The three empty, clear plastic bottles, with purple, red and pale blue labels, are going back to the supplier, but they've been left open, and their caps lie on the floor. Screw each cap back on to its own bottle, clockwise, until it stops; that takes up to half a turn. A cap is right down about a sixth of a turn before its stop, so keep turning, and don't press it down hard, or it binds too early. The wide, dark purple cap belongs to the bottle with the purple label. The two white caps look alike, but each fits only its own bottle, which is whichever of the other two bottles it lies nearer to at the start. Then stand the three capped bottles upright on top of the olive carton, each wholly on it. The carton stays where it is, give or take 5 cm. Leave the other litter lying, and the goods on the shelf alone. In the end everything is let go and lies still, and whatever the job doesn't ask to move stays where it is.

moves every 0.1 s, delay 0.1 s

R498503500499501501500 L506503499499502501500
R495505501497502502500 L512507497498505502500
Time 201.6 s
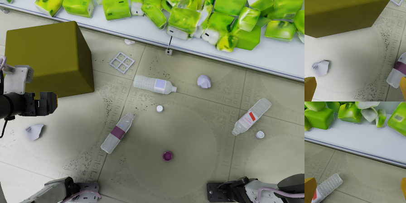C571 R644650303498553585600500503094 L414652301503589545600497498094

R489512501493505506500 L528517492497511505500
R484516502490508508500 L540524487496516508500
R476522502487512510500 L551530481496521510493
R473522500485515510500 L555534479495523512493
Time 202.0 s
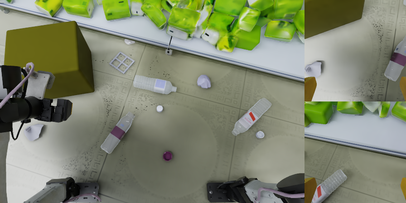C571 R640658305496562578599510497094 L428661297507592538597501478091

R473520498484517509495 L556537477495523513492
R476520498484519508495 L556538478495523513500
R477522497483521508500 L555537479496523512494
R478523497483522507500 L556537480496523511500
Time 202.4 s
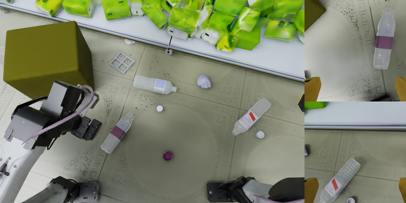C571 R629667306498576565596519482090 L450674288507596528584510446082

R479523497483522506500 L558540481495523511495
R479523496483523505500 L559542480494524510500
R479523496483523504500 L559542480494524509494
R480523495483523503500 L560542479493525509495
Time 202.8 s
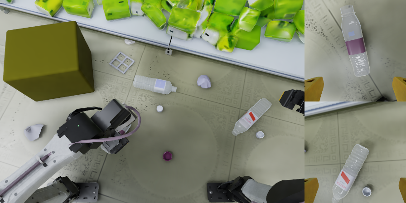C571 R620677307500587549590521462090 L471688281505598520562512423075

R481524495483523502500 L561542477493526508500
R481526496483524502500 L564540478492528506500
R481530497482523501500 L569534479492529503500
R481532497481523500500 L573532479492531501500
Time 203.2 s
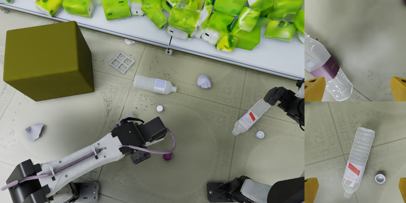C571 R611685307504595532581516443090 L490704273497599510537510408073

R484529497483521499500 L568530479491529500500
R487525498485520498500 L562529479491528499500
R492517497489516497500 L546520485493521498500
R496511498492513496500 L535513488495516497500
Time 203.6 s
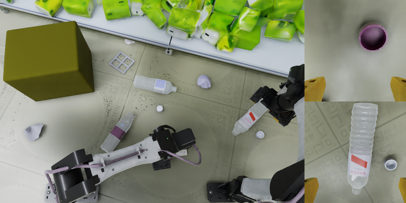C571 R604695307505599513571505429090 L508715266495600502511502401073

R501503499497509496500 L522504494497510496500
R503499500499505496500 L516500497498507496500
R503498500500503497500 L511498498498505497500
R503498500500501497500 L511498499499504497500
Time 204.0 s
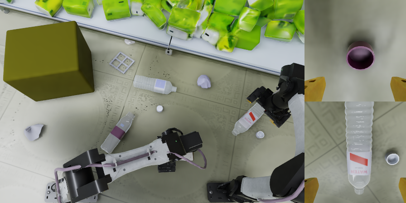C571 R604696307508599509566502425090 L511716265496600500505500400073

R502498500 L510498499499503497500
R502498500 L510499499499503498500
R502498501 L508499499499502498500
R501498501 L505500498
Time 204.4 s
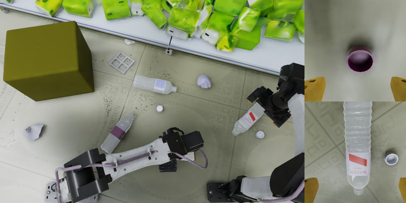C571 R604696307509599509566501425090 L513716265498600500503500400073

R501498501 L502500499
hold
hold
hold
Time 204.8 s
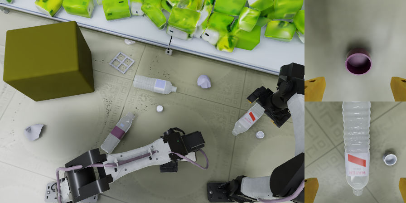C571 R605696306510599509566500424090 L513716265498600499502499400073

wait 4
R500503501500500501500 L500502500
R501508502 L500504500
R502521503498500503494 L500511499
R502535503496500504494 L499517499
R500552499493500507495 L496522497
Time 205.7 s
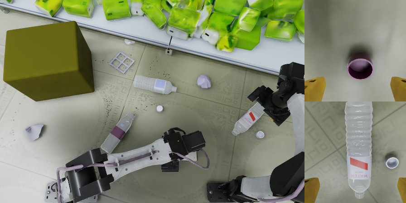C571 R605699309510599510566501424084 L516717266502600500502500400073

R499560496491499509500 L492525495499500504500
R500557495492499509500 L489523494498500505500
R499552495493499509500 L489518494498500505500
R498539494495499507500 L489513495499499504500
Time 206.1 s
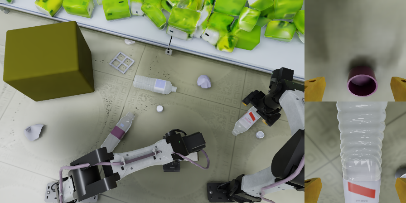C571 R606716310505600503565499424082 L517722266501600500501500400073

R497529494496499506500 L490509495499499503500
R497518494497499505500 L489508495499499503500
R498513494498499504500 L489507496499499504500
R498510494499499504500 L490506496499499504500
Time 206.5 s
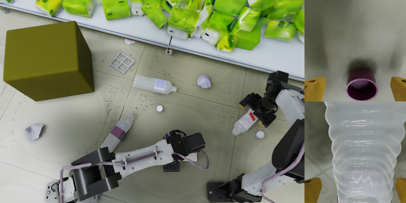C571 R606721310502600501566499425082 L517723266501600500501500400073

R499510494499499503500 L490506496499499503500
R498509494498500503500 L490506496499499503500
R498509494498500503500 L493503498
R498507495498500503500
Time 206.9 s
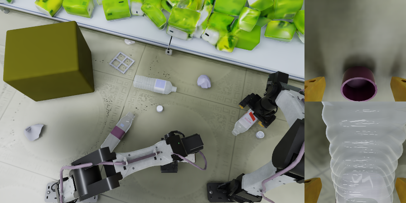C571 R606722309502600501566499425082 L514725265498600499501499400073

R499505497
R499502499
hold
hold
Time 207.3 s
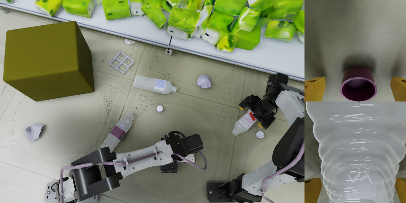C571 R606723308500600499566500425082 L514725265498600499502499400073

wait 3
L501498500
L501498500
R500500500500500500460 L501498500500500500460
R500500500500500500460 L501498500500500500460
R500500500500500500474 L502498500500500499471
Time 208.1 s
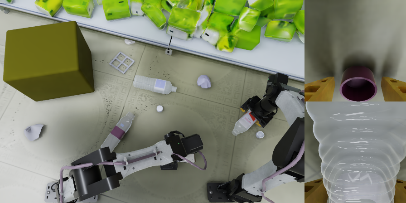C571 R606723308500600499566500425042 L514725264498600499502499400036

R500500500500500500493 L502498500500500499487
L502498500500500499488
L501498500500500499488
L502498500500500499488
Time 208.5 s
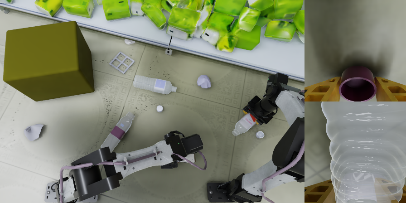C571 R606723308500600499566500425036 L514725264498600499502499400036

L501499500
R501494502 L503493501
R502488503502500500500 L504487501501500499490
R496474506503496499500 L509474507501501494490
R491460510505492498500 L515462514502502488490
R473452511507482497500 L515454526503504480490
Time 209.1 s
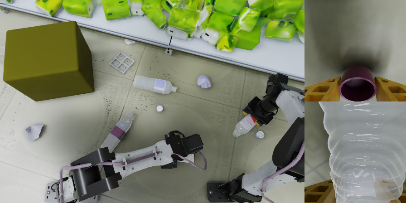C571 R604722306498600495567498426036 L514721264500600499502499400036

R457448511510472496500 L512452536503506475490
R439458504508462496500 L505460545505509471490
R431470496505457496500 L495473545506513472490
R427485485500456497500 L490482541509517474490
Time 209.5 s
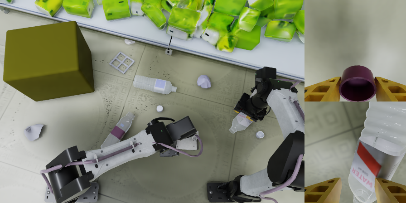C571 R585710308500600501589501454036 L519706279533594506500507400036

R429493478497457497500 L488484538512520475490
R434494474496461498500 L485480533518522474490
R436493470496463499500 L482476530522523474490
R439490464497464501500 L476472523524522475490
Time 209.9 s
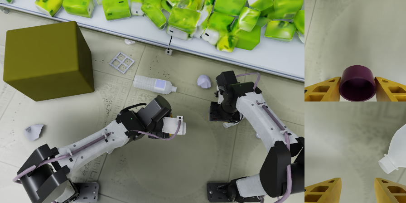C571 R560711299502600493600498499036 L515699295563576516492527404036

R441489458497464504500 L472470518525521475490
R444488452499461505500 L470470510522520476490
R446488448501458507500 L470470504520520477490
R450490446502453507500 L473471497517521479490
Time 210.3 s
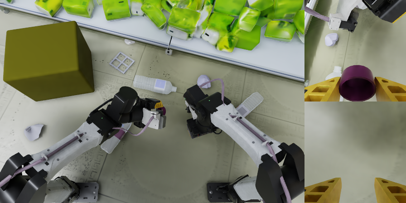C571 R540710283504599490591501542036 L505687304584549524491555417036

R453492447503450507500 L476472493516522480490
R452496450505448506500 L480472487521523482490
R450499453506447507500 L483473483526523483490
R447502456505449506500 L487476476534523486490
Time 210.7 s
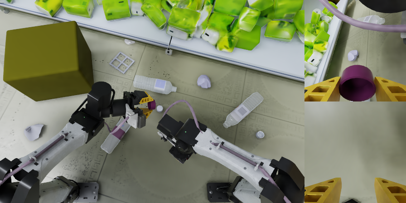C571 R523710264503600494554504584036 L499676305596524516492575434035

R446506459504451504500 L490479473541521488490
R448512465504457503500 L493484471543517490490
R447513471504462504500 L495489471543513492490
R459513481503473504500 L496496478533509495490
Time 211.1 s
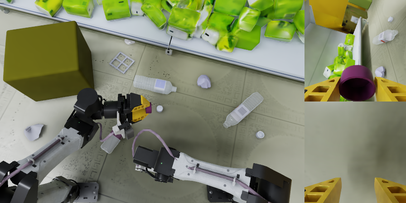C571 R508716249503600496508504600036 L497667297600504505497597476035

R469515488503481503500 L498500484524506497490
R481512495503489503500 L498503492514503499490
R487509499503494503500 L498505496508501500490
R491504501502496502500 L499505498504500500490
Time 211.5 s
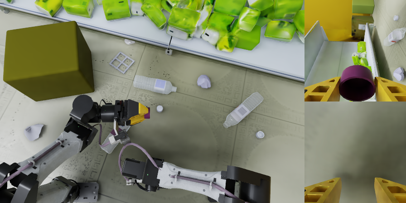C571 R501722246502600497494504600036 L496666294600501501499600495035

R496503500502497501500 L499505499
R497502500 L499505499
R497500500 L499505499
L499504500
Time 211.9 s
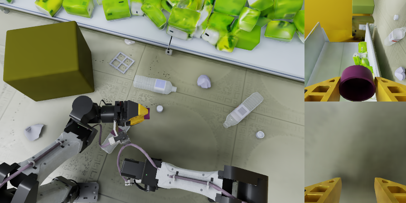C571 R501723247501600497492503600036 L496666294600501501499600496035

L500502500
hold
hold
hold
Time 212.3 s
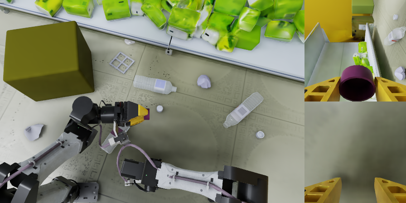C571 R500723246501600498491502600036 L496666294600501501499600497035

hold
hold
hold
R500499500500500500540
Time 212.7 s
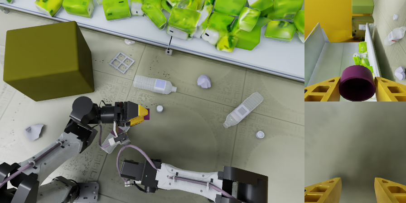C571 R500723246501600498491502600036 L496666294600501501499600497035

R500499500500500500540
R500499500500500500529
R500499500500500500510
R500499500500500500505
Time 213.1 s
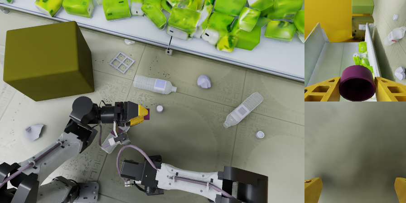C571 R500723247501600498491502600085 L496666294600501501499600497035

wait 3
R498495500
R497491500500500501500
R492477501501500503500
R487464503501501505500
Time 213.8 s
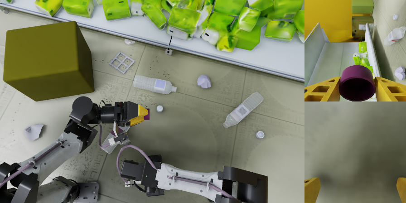C571 R502722246503600498491502600085 L496666294600501501499600497035

R489451507502505508500
R494444510503509510500
R514448518505521510500
R529457525507531510500
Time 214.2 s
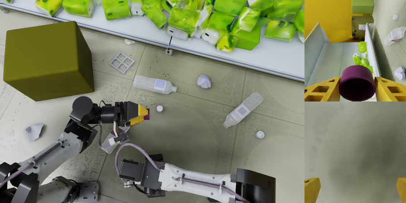C571 R502710247500600499495501600085 L496666294600501501499600497035

R549471536507544507500
R563484540505551504500
R566490543503554502500
R565491544502554502500
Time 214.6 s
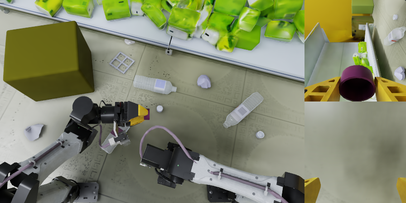C571 R520703260496600506541496591085 L496667294600501501499600497035

R562491544501553503500
R562491543501552503500
R562492542501551502500
R561492540501550502500
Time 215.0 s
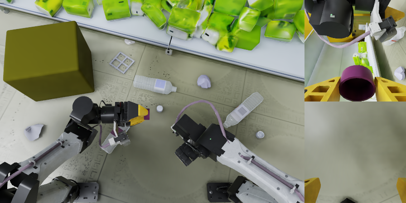C571 R540700276499600509584496554085 L496667294600501501499600497035

R562492540502550502500
R562491541503551501500
R562489545503551501500
R562488548504552501500
